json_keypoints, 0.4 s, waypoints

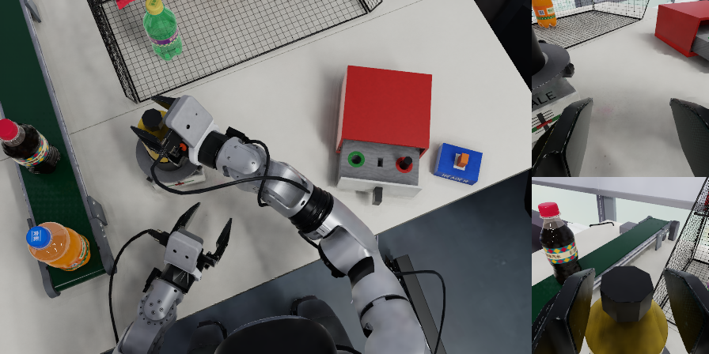R 419 92 220, 69 71 -11, 72 -70 -1, 49. L 285 41 78, 75 -64 -17, -65 -76 -3, 55. Camera 78 4 941, 28 -7 -96, -25 -97 0
{"right": {"points": [336.1, 6.2, 232.5, 394.8, 115.7, 219.9, 444.0, 67.6, 219.4]}, "left": {"points": [194.7, 117.6, 97.6, 260.3, 12.5, 76.7, 309.0, 69.0, 78.6]}}

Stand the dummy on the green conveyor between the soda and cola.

{"right": {"points": [311.7, -20.7, 239.2, 369.5, 89.3, 226.0, 419.8, 40.6, 226.1]}, "left": {"points": [201.1, 98.8, 138.2, 292.8, 14.6, 121.6, 324.9, 81.1, 126.2]}}
